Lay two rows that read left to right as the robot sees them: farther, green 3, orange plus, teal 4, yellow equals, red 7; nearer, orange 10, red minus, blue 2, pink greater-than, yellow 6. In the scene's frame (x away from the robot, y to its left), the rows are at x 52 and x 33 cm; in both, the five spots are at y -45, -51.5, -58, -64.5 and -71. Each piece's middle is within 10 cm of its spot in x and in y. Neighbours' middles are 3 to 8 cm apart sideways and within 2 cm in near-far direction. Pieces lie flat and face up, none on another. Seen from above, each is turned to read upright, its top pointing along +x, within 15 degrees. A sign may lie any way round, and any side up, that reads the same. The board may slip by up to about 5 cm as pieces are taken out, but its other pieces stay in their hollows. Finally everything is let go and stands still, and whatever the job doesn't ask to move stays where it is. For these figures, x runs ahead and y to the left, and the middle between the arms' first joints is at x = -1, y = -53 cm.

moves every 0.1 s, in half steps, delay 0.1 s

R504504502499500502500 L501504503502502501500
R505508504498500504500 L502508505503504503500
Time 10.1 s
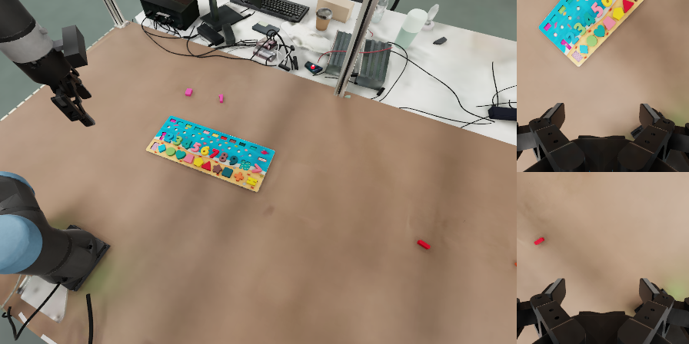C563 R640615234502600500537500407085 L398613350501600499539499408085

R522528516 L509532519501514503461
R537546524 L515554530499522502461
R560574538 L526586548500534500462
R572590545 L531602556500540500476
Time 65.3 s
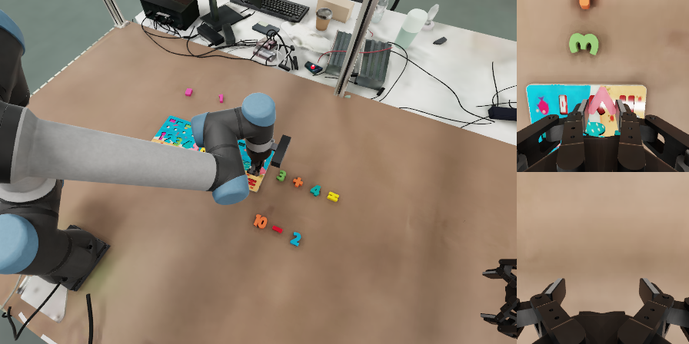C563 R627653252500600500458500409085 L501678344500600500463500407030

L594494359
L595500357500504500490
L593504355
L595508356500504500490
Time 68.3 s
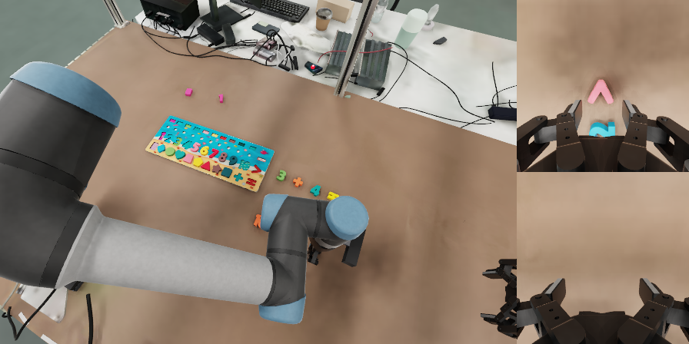C563 R627653252500600500458500409085 L540679285500600500458500409047

L423470576
L406484591
L393492605500498500500
L392494607
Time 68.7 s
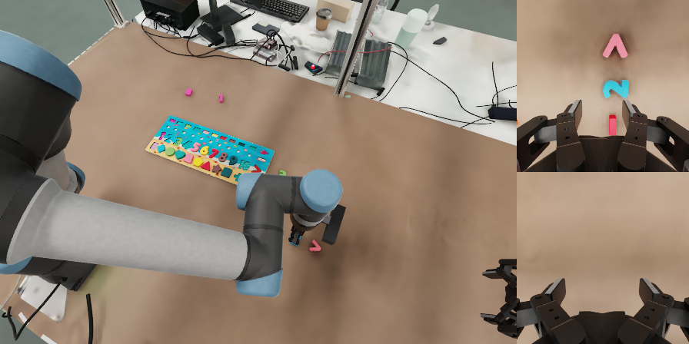C563 R627653252500600500458500409085 L526675298500600500458500409047

L390494608500496500500
L388494607
L388494607
L388494607
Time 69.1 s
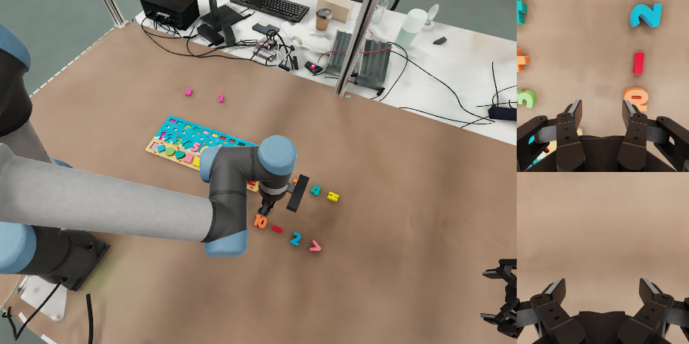C563 R627653252500600500458500409085 L506675317499600500460500409047

L388494607499498497500
L390494608
L390496608501496498500
L388496607
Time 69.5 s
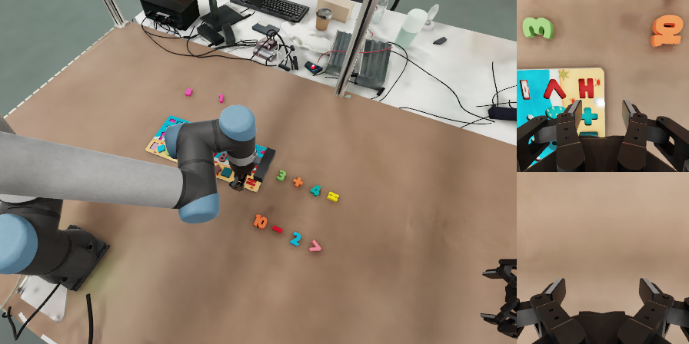C563 R627653252500600500458500409085 L486675336500600500460500408047

L387496604
L388496607
L392498602500498500500
L395498599
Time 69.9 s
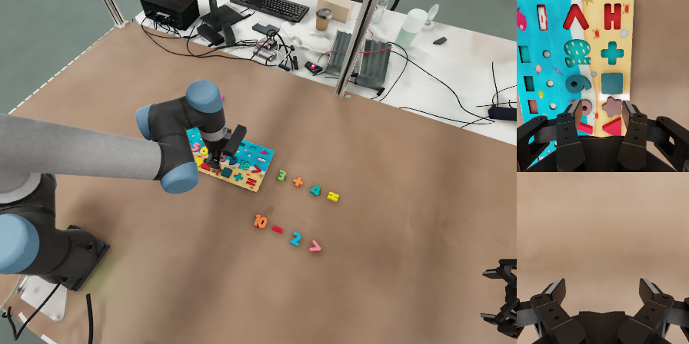C563 R627653252500600500458500409085 L467675355500600500461500408047

L416504575
L436510560501498498500
L465516531
L480518517
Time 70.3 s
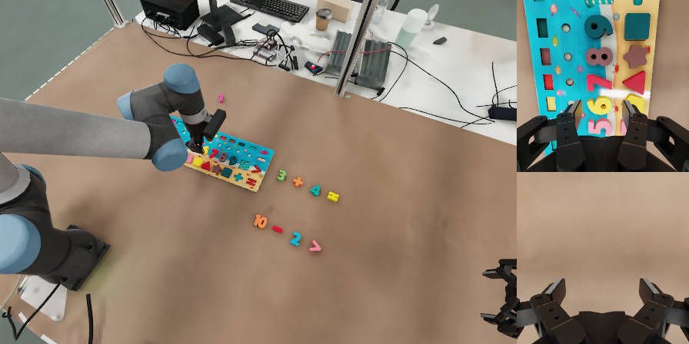C563 R627653252500600500458500409085 L453676368500600500462500407047

L494516504
L495514502
L497508501
L496504500
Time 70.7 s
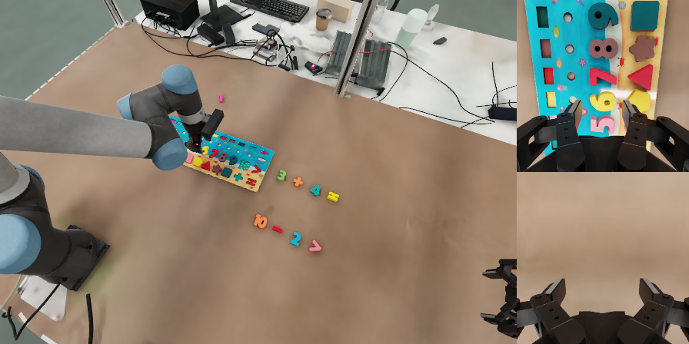C563 R627653252500600500458500409085 L452679369500600500463500407047

hold
hold
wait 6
L500508500
L500514500
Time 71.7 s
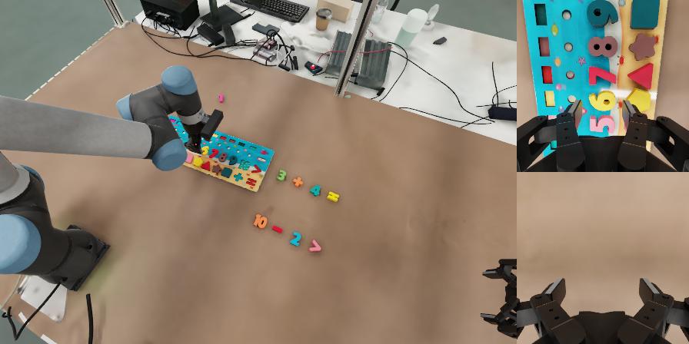C563 R627653252500600500458500409085 L451679369500600500463500407047

L500526500
L498532499
L498534499
L498530499
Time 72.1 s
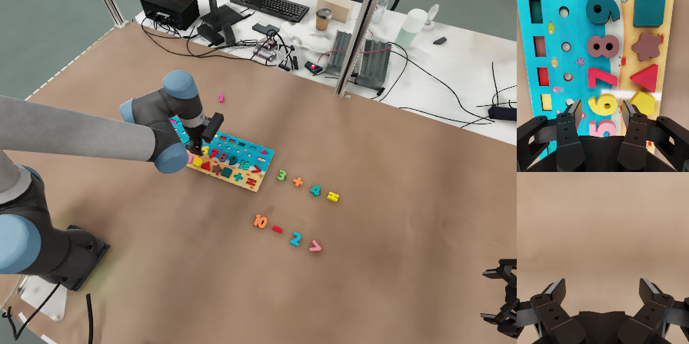C563 R627653252500600500458500409085 L451683369500600500463501407047

L500520500
L498514499
L498508499
L498506499
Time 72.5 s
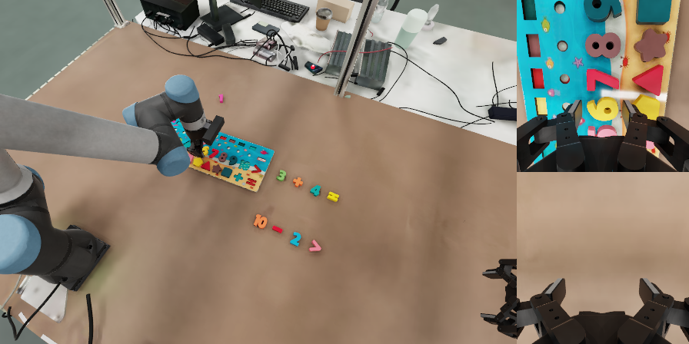C563 R627653252500600500458500409085 L451686369500600500463501407047

L500502500500502500460
L500500500499502502460
L500500500499500502460
L500498500500500500467
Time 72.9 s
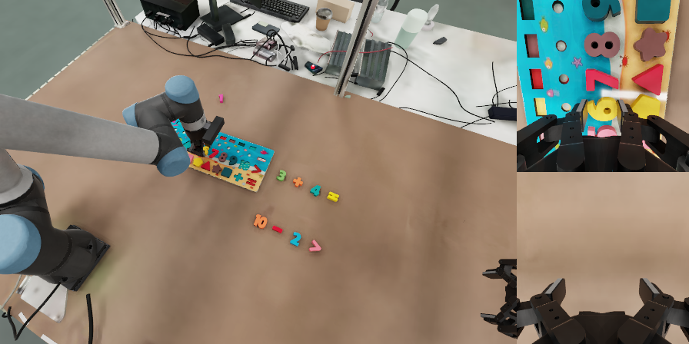C563 R627653252500600500458500409085 L451686369500600500462500407033

L500494500500500500467
L500488500500500500467
L502478501
L502468501
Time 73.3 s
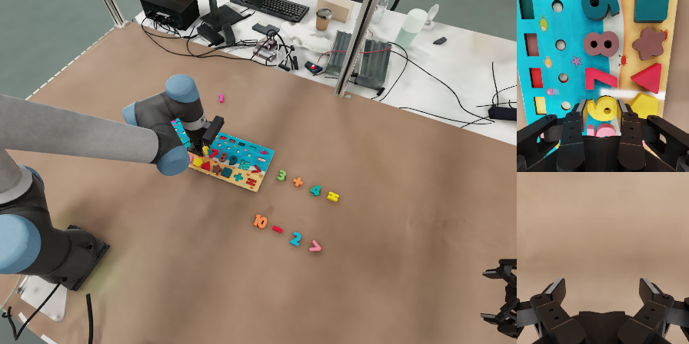C563 R627653252500600500458500409085 L451685369499600500462500407033

L504466502
L504470502
L504482502
L504488502
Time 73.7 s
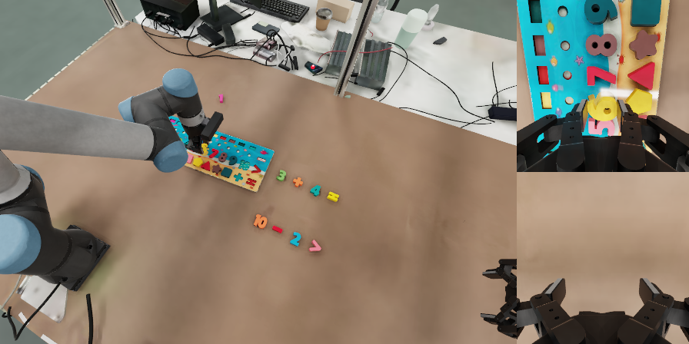C563 R627653252500600500458500409085 L451681369499600500462500407033

L504494502
L504496502
L504496502
L502496501
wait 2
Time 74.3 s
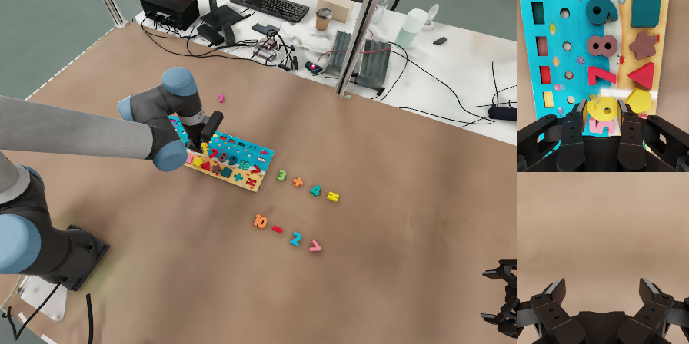C563 R627653252500600500458500409085 L451680369500600500462500407033

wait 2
L506496496
L509492493
L533488473
L551486456
L584486429
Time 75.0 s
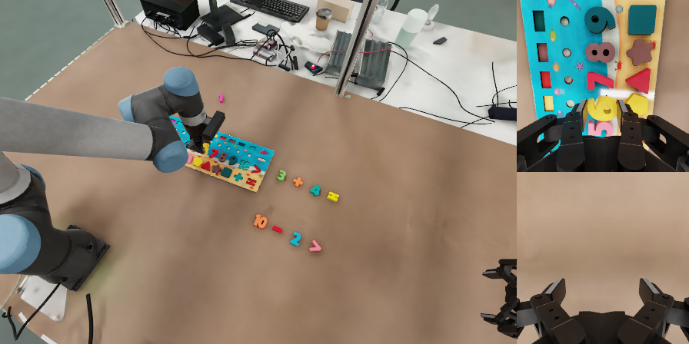C563 R627653252500600500458500409085 L454679366500600500463500407033

L598488415500502500490
L613492400
L614498398
L617502397500502500490
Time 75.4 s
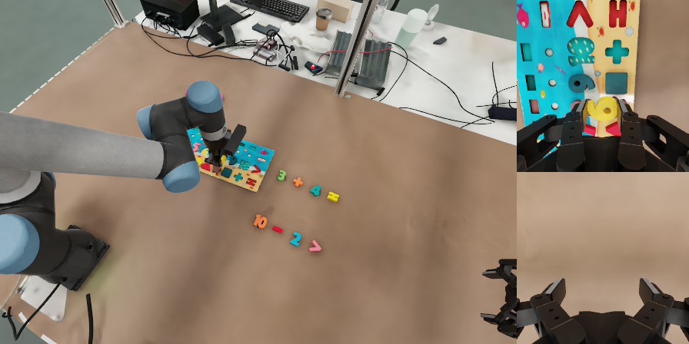C563 R627653252500600500458500409085 L472676351500600500462500408033

L616504399
L614506398
L614506398499502502490
L614506398
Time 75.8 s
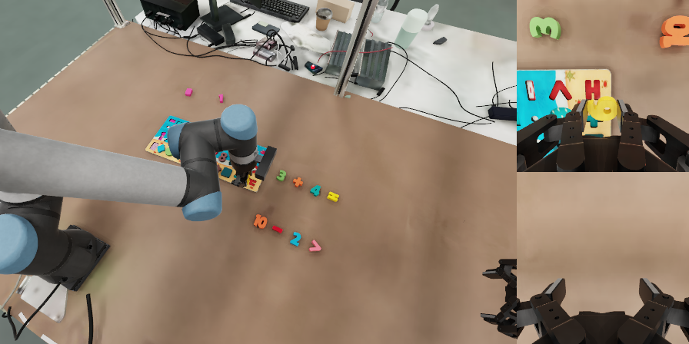C563 R627653252500600500458500409085 L493676333500600500461500408033

L616504399
L614506398500502500490
L614506398
L612508398
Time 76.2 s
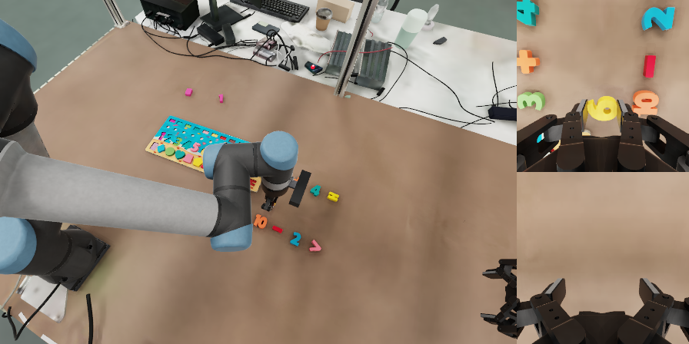C563 R627653252500600500458500409085 L514676315501600500460500408033

L614506398499502502490
L614506398
L614506398
L612512399499502502490
